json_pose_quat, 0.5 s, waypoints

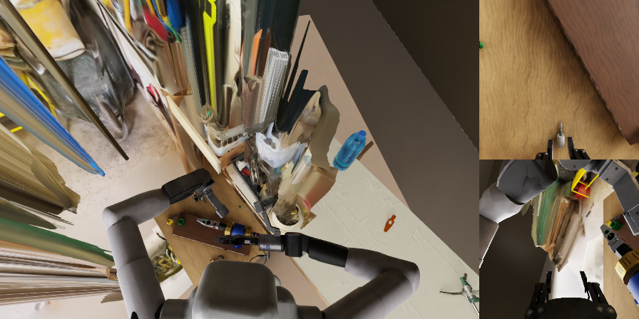R 253 81 183, 3 98 -19, 34 -19 -92, 44. L 488 203 -28, 13 14 -98, -72 69 0, 24. Camera 37 12 1202, 47 2 -88, 5 -100 1
{"right": {"position": [0.253, 0.081, 0.183], "rotation": [0.625, -0.762, -0.122, -0.121], "gripper": 0.044}, "left": {"position": [0.488, 0.203, -0.028], "rotation": [0.088, -0.391, 0.915, 0.037], "gripper": 0.024}}

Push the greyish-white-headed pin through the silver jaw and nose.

{"right": {"rotation": [0.624, -0.762, -0.122, -0.121]}, "left": {"position": [0.490, 0.205, -0.038], "rotation": [0.087, -0.391, 0.915, 0.039], "gripper": 0.023}}
